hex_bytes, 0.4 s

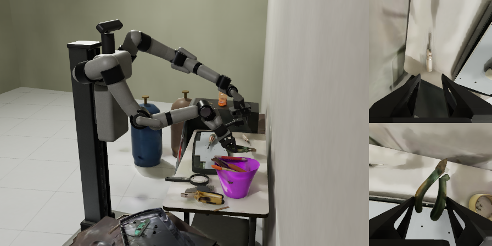R 226 756 1739, 59 80 3, 6 -1 -100, 69. L 299 731 1998, 21 98 3, -96 21 -17, 46. Camera 833, 0 34 94, 100 0 0

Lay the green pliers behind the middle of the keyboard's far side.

805752A2F7EB818845B0B8008008008008008007D1
